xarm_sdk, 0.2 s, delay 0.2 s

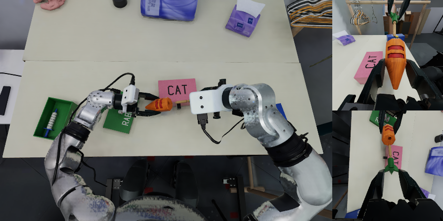R 334 -47 215, 21 42 -88, 89 29 35, 30. L 314 77 137, 14 -97 -19, -99 -15 3, 40. Camera 146 34 691, 27 2 -96, 19 -98 3
right.set_servo_cartesian([333.7, -47.3, 215.3, 158.6, -18.1, 115.2])
right.set_gripper_position(306)
left.set_servo_cartesian([313.8, 77.3, 137.0, 171.9, -78.8, -73.6])
left.set_gripper_position(415)

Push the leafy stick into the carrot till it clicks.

right.set_servo_cartesian([332.9, -36.9, 216.2, 158.4, -17.2, 116.8])
right.set_gripper_position(0)
left.set_servo_cartesian([313.8, 77.3, 136.7, 171.9, -78.8, -73.5])
left.set_gripper_position(0)
